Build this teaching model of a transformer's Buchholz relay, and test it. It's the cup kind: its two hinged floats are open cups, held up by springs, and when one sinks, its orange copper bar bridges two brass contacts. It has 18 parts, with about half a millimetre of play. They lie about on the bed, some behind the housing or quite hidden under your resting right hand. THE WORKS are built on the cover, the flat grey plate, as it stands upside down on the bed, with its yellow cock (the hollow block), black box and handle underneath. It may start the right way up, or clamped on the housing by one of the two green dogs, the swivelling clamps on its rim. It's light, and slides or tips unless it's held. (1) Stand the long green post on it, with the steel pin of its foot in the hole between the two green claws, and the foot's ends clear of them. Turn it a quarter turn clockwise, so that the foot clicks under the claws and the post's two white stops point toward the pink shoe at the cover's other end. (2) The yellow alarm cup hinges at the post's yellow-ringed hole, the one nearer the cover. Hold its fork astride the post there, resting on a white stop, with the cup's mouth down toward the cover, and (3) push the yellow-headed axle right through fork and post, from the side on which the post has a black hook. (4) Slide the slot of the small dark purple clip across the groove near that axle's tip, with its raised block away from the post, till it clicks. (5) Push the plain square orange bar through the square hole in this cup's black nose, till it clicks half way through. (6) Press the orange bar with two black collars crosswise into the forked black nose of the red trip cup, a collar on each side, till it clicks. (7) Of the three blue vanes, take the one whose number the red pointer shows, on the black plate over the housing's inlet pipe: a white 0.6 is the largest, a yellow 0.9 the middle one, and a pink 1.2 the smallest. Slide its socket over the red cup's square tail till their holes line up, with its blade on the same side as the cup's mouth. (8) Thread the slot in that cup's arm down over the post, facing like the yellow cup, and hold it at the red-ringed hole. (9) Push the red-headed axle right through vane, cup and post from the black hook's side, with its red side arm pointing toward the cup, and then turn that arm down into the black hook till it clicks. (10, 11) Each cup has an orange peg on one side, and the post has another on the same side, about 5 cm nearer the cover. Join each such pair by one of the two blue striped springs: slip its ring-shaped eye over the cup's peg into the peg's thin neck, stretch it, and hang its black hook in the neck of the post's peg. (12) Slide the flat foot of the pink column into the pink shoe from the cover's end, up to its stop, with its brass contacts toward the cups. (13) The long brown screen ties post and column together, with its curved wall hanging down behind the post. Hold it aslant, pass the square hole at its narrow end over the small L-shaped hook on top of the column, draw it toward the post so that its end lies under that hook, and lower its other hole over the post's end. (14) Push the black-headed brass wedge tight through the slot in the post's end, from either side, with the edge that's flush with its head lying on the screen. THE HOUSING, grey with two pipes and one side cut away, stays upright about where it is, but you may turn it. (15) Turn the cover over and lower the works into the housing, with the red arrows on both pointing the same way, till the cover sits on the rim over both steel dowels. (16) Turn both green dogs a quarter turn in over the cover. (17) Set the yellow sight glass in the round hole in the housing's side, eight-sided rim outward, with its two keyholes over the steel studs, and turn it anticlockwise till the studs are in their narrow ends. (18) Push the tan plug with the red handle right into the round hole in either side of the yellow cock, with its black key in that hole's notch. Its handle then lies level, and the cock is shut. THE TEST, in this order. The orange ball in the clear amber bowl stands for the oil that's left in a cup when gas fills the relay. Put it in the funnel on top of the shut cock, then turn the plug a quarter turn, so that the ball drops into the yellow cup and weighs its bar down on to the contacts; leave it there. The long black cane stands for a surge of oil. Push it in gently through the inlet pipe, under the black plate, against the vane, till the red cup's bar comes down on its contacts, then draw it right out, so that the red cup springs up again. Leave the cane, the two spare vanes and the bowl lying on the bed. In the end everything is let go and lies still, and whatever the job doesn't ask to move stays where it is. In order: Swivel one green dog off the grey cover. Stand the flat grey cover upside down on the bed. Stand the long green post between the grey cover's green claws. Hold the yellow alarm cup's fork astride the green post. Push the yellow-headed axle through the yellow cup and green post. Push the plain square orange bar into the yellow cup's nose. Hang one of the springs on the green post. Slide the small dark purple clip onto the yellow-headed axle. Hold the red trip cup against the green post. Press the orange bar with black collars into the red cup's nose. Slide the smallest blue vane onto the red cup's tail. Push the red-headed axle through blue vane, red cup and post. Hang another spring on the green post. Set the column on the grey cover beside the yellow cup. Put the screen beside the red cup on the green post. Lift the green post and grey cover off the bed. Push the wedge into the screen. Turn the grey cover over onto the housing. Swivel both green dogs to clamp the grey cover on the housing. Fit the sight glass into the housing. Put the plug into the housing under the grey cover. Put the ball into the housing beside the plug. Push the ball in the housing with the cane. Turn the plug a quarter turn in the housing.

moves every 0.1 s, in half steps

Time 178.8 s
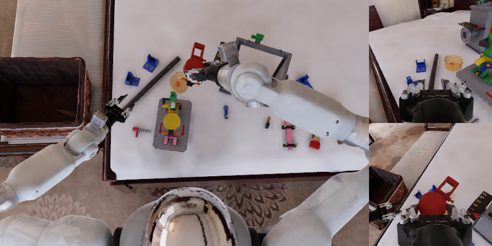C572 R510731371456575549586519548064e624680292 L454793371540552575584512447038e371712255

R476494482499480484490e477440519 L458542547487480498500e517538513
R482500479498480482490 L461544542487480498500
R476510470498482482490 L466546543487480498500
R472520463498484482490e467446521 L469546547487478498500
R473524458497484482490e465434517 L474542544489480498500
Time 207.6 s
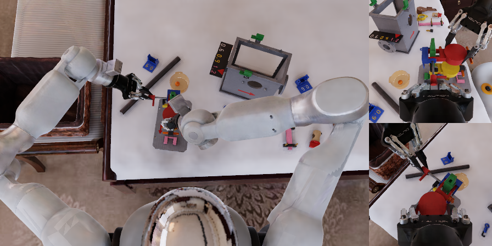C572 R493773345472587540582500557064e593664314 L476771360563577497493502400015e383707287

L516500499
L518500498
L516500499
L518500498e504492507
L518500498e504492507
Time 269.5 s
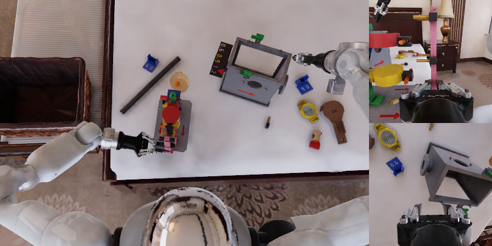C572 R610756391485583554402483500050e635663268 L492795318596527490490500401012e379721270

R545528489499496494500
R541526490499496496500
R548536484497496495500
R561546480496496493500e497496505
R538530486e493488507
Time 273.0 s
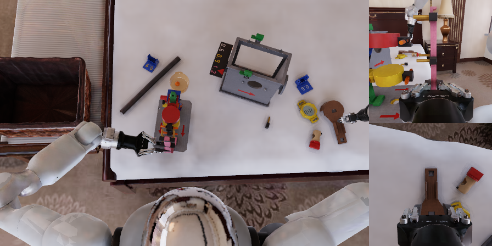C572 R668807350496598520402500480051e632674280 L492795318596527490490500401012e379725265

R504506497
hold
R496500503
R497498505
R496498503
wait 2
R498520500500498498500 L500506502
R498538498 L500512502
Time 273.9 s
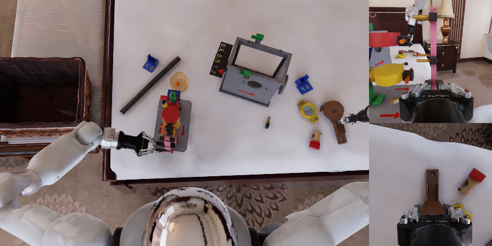C572 R668809350496598520402500479051e631675281 L492795318596527490490500401012e380726266

R497534496 L500510502500498498490
R500530498 L500510500
R501526504 L500510502
R500528502 L500510502
R500516502 L500506500
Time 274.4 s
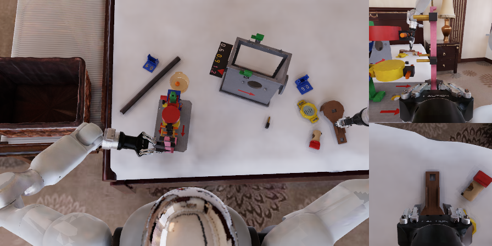C572 R668816349496598519402500479051e630680284 L492798319596526491491500400012e381727266

R498512502 Le502508489
R497512505 Le502510487
R497516505
R497514505
R497512505
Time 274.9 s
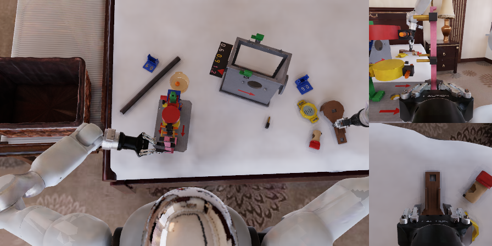C572 R668819350496598519402500479051e629683286 L492798319596526491491500400012e381729265

R497512505
R496508503500500500460
R498504502500500500460
R498500502500500500460
R498500502500500500466
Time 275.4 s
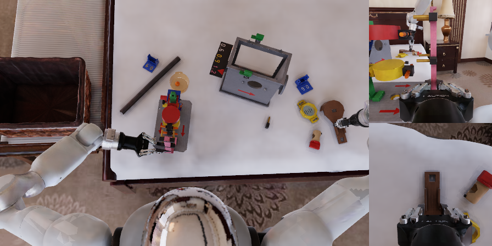C572 R668821350497598519402501479035e629684286 L492798319596526491491500400012e381729265

R498500502500500500466
R498500502500500500466
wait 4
L500502502
L501504504
L501504506
L500502510
L500502512
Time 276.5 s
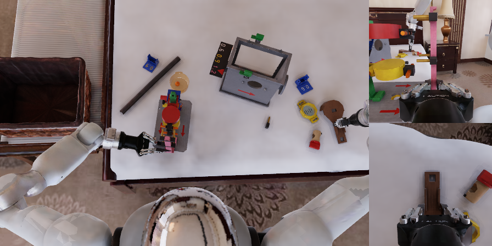C572 R667821350497598519402501479035e628684286 L492798319596526491490500400012e382730265

L499502515
L499502516
L498502519
L498502521e506510499
L498502521e508512498
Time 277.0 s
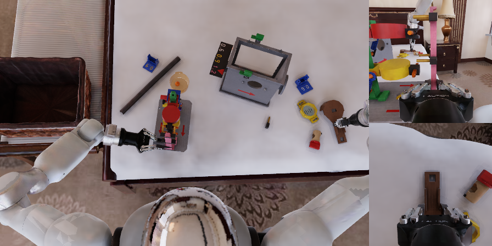C572 R667821350497598519402501479035e628684286 L493798323596526491490500400012e384731267

L500500518
L501500516
L502500518
L500500520
L499500515
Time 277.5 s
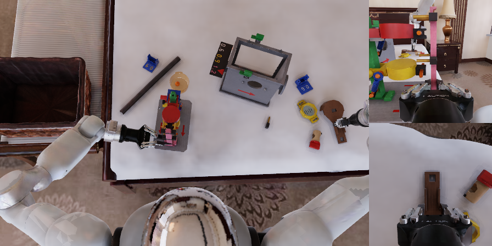C572 R667821350497598519402501479035e629684286 L493798326596526491490500400012e385733268

L500500508
hold
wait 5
R498470500 L498500502500498502514
R498440500 L498500502500498502511
R500450502 L498500498500500500509
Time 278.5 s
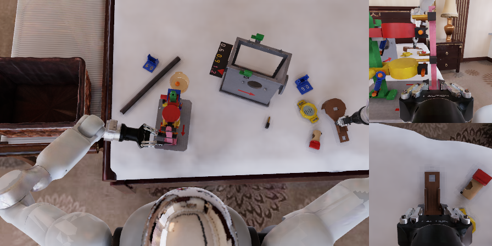C572 R667814351497598519402501479035e630679284 L493799327596527492492500400021e385733268

R482456500504500501490
R464452493504500501490
R459450500507502503490
R453452501509502504490
R446452496509502504490
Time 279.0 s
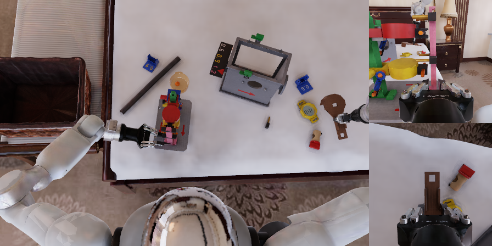C572 R660803350497597524402502481035e634669274 L493798327596527492491500400022e385732268

R438448496509502504490
R455466501507500503490
R455468501507500503490 L486496501
R450462496509502502490 L470492504
R435452499509502504490 L459492508
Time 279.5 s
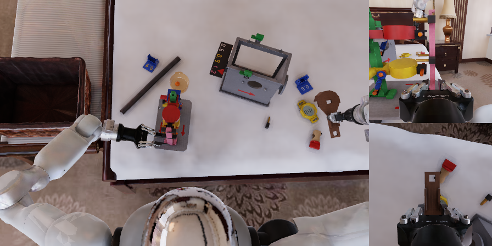C572 R648794350497596529402502483035e637663261 L490797327596526491491500400022e384732268

R455468501507500505490 L473494507e495500487
R453470501507500505490 L473492507e495502487
R446468494507502503490 L468488504
R428458498509502504490 L459488508
R451472501507502505490e501490475 L473492507
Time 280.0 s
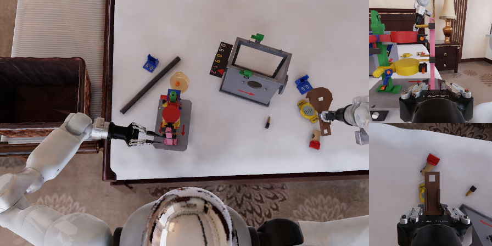C572 R636785349495594535401501485035e640663250 L482795328596526491491500400022e382730265

R437464500507502507490e499482476 L469466508496502493500
R420450497509504502490 L454436507491504487500
R406446498509502506490 L454438525492500489500
R416458498507502507490e488460490 L468444535492500489500
R428464498507504505490e482452503 L478446535491502487500
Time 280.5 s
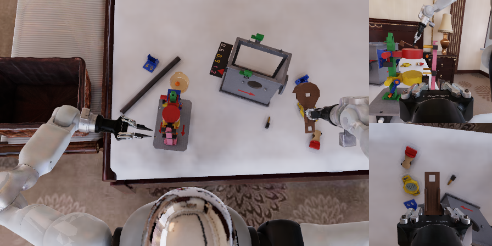C572 R619775349493591541401497489035e639657245 L474781331598515487488493401022e382728267

R456478496 L487468525495500493500
R454480493502500502490 L496486540
R444474495505504503490 L505490554500498500500
R426464498505504505490e488472500 L510484569
R453478499e489476506 L505490546e515492536
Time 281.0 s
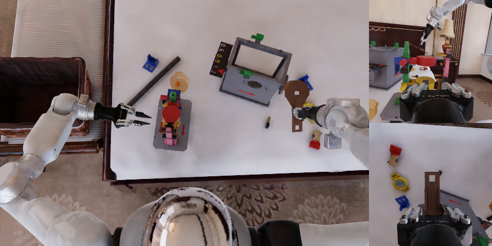C572 R606769348493589544400495493035e636651245 L474777342598512487488492401022e387730274

R453478499502500502490 L509500545504496501500e515490536
R442478495502504502490 L516512552507496505500
R424468497505502503490 L525508564507496505500
R449480498 L514502542505498503500
R449482498501502504490 L518508539507498503500
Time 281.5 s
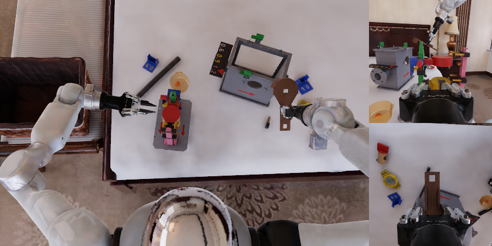C572 R594763347493589546400494496035e635649246 L478779353598515490491497400022e392730283

R441478499501506504490 L527518546507496505500
R424470499e501504516 L541518555509496504500e535500542
R451482498e505514507 L523510534507498505500e518492529
R446486496501500504490 L507502513
R438484496499506504490
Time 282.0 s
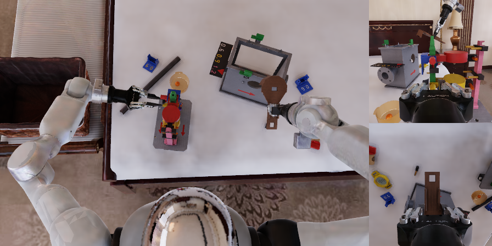C572 R580758347493588546400492500035e634648250 L484782360598518493492501400022e397730288

R424478495499504504490
R451486498
R453488497
R440484498498504502490
R424480495 Le498488509
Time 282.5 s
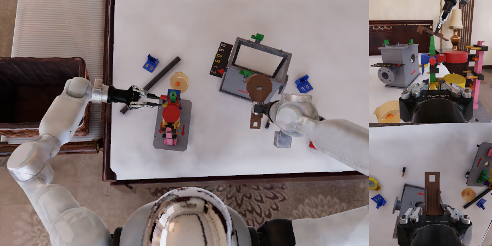C572 R566754347492589546401489504035e628641260 L484781360598518493493501400022e396730288

R451488498500500500490 Le498486509
R450490496498502500490e479490537
R438488496e470484547
R422484497496500501490
R453492497
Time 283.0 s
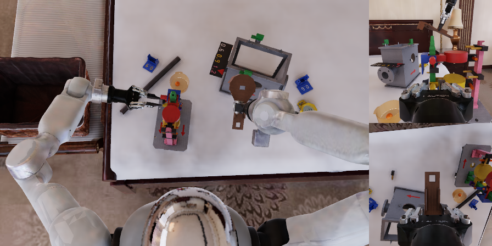C572 R551751345493590543401489506035e620635270 L484782360598519493493501400022e396728289

R454490503500502498490
R441490499496504501490
R422488499496500499490e452486554
R454492503e472498536
R449494500498500500490 Le500490508
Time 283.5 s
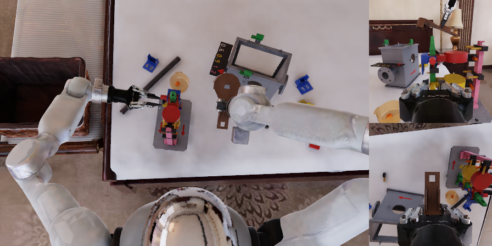C572 R538749345494591540401490509035e610632281 L484781360598518493493501400022e396728289

R438494498496504499490 Le500488508
R424492499495502497490 L498504498
R451494501
R452496503498500498490e466502533
R439498500494502499490e453504542
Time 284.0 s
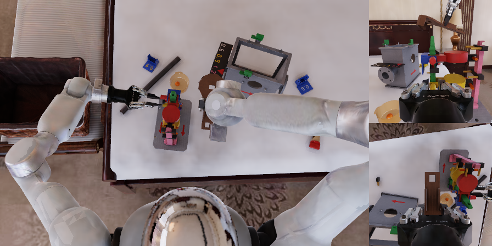C572 R525748344497593536401492512035e598629290 L484782360598519493493501400022e396727290

R420498499494500499490
R452496503
R453502501497500496490
R440508498493502495490
R429510500493500495490e436520549
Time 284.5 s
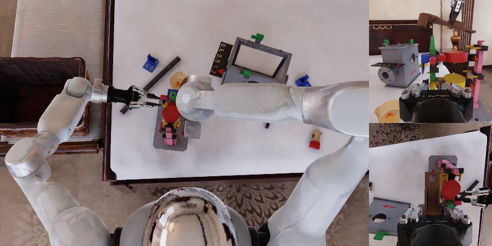C572 R510748343500595531401496513036e584629299 L484782360598519493493501400022e396727290

R452506503e467526537
R459508500498500498490
R463506499497500496490
R463506499
R470504502498500498490e485528525 Le499490506
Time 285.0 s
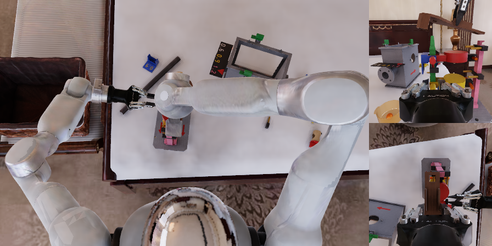C572 R500750343503596529401500512036e575633305 L484782360598518493493501400022e396727290

R478504500e495534525 Le499490506
R478504500
R482504502498500500490
R484502501
R484502501498500498490e496528519
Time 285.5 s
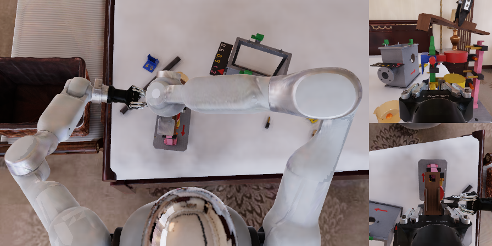C572 R496751343504596527401501512036e573637309 L484782360598519493492501400022e396726291

R484502499e496532521
R485504499
R496500501
hold
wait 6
R500506502 L518502498
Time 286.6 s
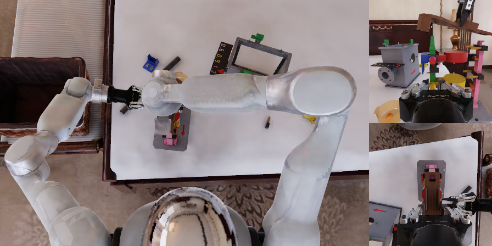C572 R494751343504596526401501512036e573641311 L484782361598519493493501400022e396726291

R501510504 L534506497
R500510502 L531504494
R500512502500502500490e506522511 L527504493
R500512502e509526513 L526508495
R498514498 L527506493
